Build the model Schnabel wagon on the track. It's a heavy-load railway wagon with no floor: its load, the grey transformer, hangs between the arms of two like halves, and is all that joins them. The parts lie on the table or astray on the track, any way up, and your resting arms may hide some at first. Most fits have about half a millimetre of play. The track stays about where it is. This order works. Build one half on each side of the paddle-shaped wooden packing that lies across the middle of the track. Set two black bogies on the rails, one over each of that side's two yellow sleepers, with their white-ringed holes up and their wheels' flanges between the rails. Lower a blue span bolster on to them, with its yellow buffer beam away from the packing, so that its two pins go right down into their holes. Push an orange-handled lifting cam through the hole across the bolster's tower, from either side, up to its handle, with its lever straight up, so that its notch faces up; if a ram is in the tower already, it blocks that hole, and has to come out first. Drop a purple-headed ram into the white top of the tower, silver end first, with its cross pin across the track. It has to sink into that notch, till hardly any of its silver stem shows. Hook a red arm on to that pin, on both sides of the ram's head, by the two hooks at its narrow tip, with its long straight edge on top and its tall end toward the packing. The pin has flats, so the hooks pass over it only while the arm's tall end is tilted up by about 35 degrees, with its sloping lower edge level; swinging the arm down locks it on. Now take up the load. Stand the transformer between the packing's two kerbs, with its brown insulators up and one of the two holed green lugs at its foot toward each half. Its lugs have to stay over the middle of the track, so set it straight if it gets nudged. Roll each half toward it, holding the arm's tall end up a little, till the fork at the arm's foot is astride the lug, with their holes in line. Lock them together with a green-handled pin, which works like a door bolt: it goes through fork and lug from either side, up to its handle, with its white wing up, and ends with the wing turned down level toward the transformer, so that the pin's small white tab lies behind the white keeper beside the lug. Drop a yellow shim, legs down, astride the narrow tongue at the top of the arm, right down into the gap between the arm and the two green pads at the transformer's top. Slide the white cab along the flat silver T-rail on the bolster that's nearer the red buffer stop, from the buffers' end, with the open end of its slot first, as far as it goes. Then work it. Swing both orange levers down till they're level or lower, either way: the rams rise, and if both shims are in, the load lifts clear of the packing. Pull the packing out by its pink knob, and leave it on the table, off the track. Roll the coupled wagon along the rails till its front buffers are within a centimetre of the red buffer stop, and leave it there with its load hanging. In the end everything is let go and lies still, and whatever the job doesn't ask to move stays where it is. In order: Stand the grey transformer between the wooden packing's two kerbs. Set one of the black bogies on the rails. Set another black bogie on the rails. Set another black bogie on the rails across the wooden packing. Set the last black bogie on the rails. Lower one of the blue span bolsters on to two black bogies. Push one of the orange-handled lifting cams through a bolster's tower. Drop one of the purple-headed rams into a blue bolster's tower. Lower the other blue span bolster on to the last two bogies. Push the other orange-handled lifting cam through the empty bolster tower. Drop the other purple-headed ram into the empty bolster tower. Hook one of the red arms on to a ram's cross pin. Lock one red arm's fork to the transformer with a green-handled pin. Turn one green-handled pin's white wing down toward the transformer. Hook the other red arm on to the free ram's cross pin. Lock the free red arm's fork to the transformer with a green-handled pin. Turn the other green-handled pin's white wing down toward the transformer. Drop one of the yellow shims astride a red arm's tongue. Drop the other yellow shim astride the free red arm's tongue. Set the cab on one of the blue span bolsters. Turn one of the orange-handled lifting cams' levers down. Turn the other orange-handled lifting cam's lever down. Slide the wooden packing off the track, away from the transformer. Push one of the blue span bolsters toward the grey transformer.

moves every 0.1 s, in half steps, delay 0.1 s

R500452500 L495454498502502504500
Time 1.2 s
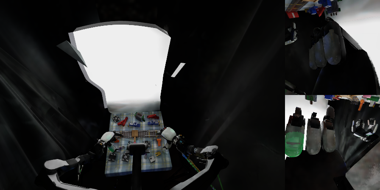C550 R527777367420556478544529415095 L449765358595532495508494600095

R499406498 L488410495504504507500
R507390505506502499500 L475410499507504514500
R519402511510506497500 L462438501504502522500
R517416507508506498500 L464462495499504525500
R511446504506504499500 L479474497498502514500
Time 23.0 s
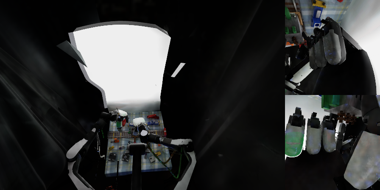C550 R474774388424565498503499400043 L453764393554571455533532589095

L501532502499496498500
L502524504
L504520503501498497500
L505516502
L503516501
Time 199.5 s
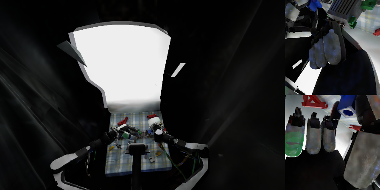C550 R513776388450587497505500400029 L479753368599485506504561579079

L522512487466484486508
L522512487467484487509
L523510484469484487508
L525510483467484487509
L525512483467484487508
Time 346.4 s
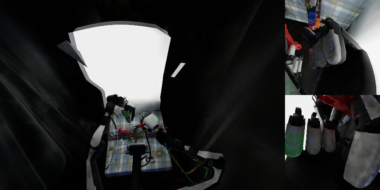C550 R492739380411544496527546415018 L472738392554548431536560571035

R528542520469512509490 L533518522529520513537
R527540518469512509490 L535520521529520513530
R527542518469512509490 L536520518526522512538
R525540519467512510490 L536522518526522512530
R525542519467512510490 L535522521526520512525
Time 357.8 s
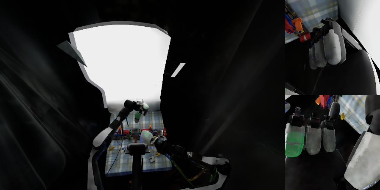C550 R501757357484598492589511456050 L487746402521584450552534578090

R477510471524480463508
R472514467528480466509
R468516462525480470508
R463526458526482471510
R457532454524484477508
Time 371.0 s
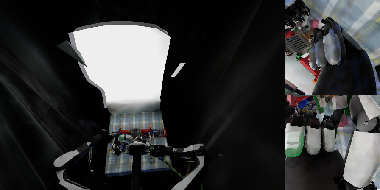C550 R488787371498594533600502498014 L467768360585521548482598488090

R503496501
hold
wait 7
R496500502
R496500504
R495502503
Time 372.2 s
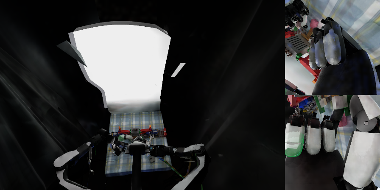C550 R488786371499594533600502498014 L467768360585521548482598488090

R496500504
R499500507
R502498508
R499500507
R496500504
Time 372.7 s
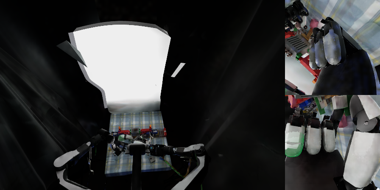C550 R488786372499594533600502498014 L467768360585521548482598488090

R495500503
R496500502
R496500502
hold
hold
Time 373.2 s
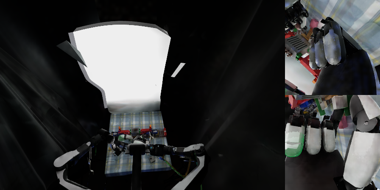C550 R488786372499594533600502498014 L467768360585521548482598488090

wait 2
R496500502
R496500504
R497502504
R502504504
R504500507
R506498508
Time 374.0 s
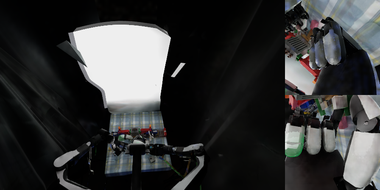C550 R488786373498594533600502498014 L467768360585521548482598488090

R503498510
R500502509
R502502508
R503500505
R505500506
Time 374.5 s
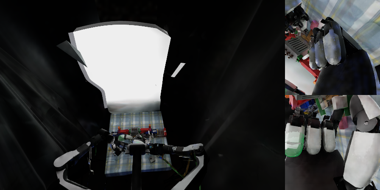C550 R487786373498594533600503499014 L467768360585521548482598488090

R505500506
R505500506
R504500504
R504500504
R504500503
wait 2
L501468511510508506500
L499436521519516511500
L504430527527522513496
L508448525530524514500
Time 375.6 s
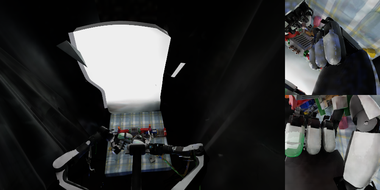C550 R487786373498594533600503499014 L467760363587522543475597501090

L506466521528524515500
L510472520528524515500
L509476522530524514495
L511480521530526514495
L511484521530524514493
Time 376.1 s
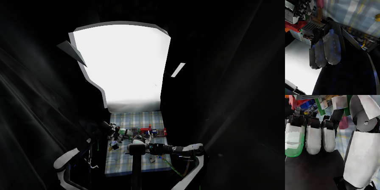C550 R487786373498594533600503499014 L466755368591527531464588530088

L511484521530524514495
L510486520530526514495
L508488521530524516500
L508492521530524516495
L509494518528526515500
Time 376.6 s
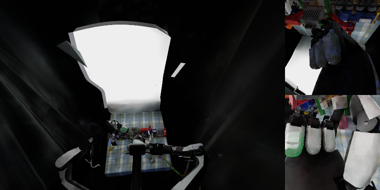C550 R487786373498594533600503499014 L466753374592534520461571558081

L509496518528524515495
L509500518528524515500
L508502516529526517495
L508504516528526515500
L506506517528526515494
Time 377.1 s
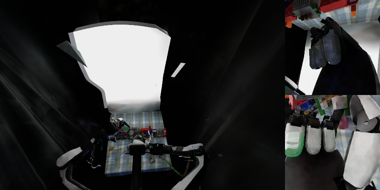C550 R487786373498594533600503499014 L467753379589544510467549581075

L506508517528524515500
L506512517529524517500
L506514517529526517500
L508520516528526515500
L508522516528524515500
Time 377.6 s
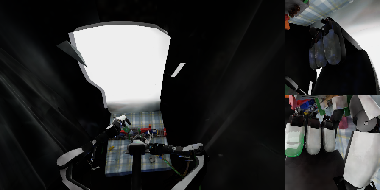C550 R487786373498594533600503499014 L467755385583555506480521595072

L504534518526524516500
L503542519527526518500
L502554513517518512500
L501556506508510507500
L499552503503506505500
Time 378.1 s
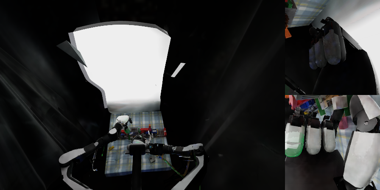C550 R487786373498594533600503499014 L467764389578562504493502600072

L501540502503504505500
L501528502
L503522501
L503520501
L502520499
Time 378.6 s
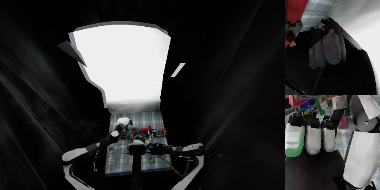C550 R487786373498594533600503499014 L467771389577564504495500600072

L502518499
L500518500
L501518502
L500514500
L502508499
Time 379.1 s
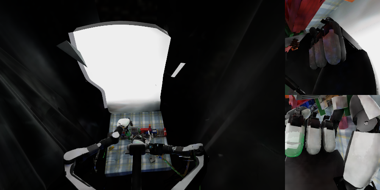C550 R487786373498594533600503499014 L467775389577564504495500600072

L503504501
hold
hold
hold
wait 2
L500500500500502500460
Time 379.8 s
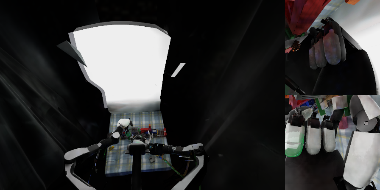C550 R487786373498594533600503499014 L468775389577564503495500600072

L500500500500500500460
L500500500500500500469
L500500500500500500486
L500500500500500500488
L500500500500500500488
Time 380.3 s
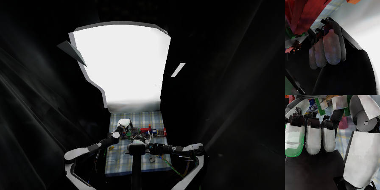C550 R487786373498594533600503499014 L468775389577564503496500600044

R498500501 L499498498500500500488
L498498496
R498500501 L497500495
R496500502 L497500495
R500500500 L499500494
R504498500 L499498494
R507500501 L499498494
R510502502 L501500493
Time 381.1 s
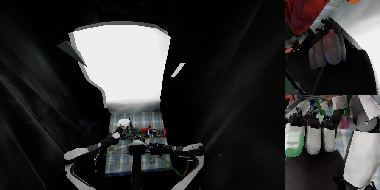C550 R487786373498594533600503499014 L468775388577564504495500600044

R507506501 L501500493
R504506503 L501500493
R501502502 L501500493
R499500503 L501500493
R504502504 L503500492
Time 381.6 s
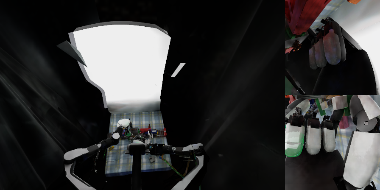C550 R486786373497594533600503499014 L467775388576564504495499600044

R510502506 L503500492
R512502505 L503500492
R512502505 L504500494
R513502507 L504500496
R513504507 L506500495
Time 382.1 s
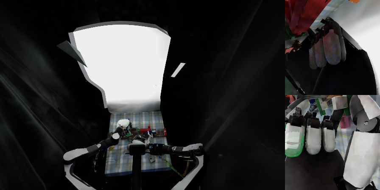C550 R486786373496594533600504500014 L467775388576565505494499600044

R513504507 L504500496
R513504507 L504500496
R510502506 L505500497
R510502506 L505500497
R510502506 L504500498
R510502506
R510502506
R508502507
R508502507
R508502507
R508502507
R508502507
R507502505
R508500503
R505500497
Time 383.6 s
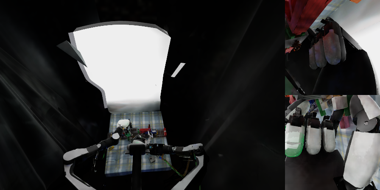C550 R486786373496594533600504500014 L467775387576564504495500600044

R504500496
R504500494
R502498495
R498494496
R498496496 L496500502
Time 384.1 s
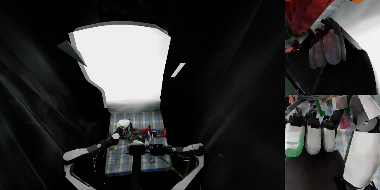C550 R487786372498594533600503499014 L468775387577563503495500600044

R496496497 L495500503
R496496497 L495500503
R496498496 L495500503
R491498491 L490500507
R488498490 L490500507
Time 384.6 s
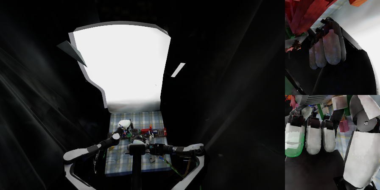C550 R488786373499594534600502498014 L469775386578563502497501600044

R488498490 L492500506
R489498492 L491500504
R491498491 L493500504
R492498493 L495500503
R493500495 L495500503
R493500495 L495500503
R493500495 L495500503
R493500499 L495500503
R491502504 L496500502
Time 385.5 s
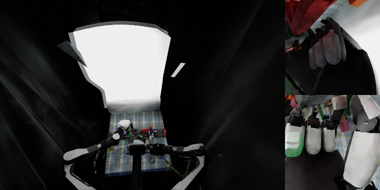C550 R488786373499594534600502498014 L469775386578563502497501600044

R493502508
R496502511
R497502508
R497502508
R499504507 L504500498
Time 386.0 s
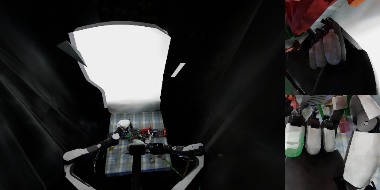C550 R487786374498594534600503499014 L468775386577563503495501600044

R504506507 L506500499
R507502510 L505500497
R509500513 L507500496
R505500511 L507500496
R500502509 L505500497
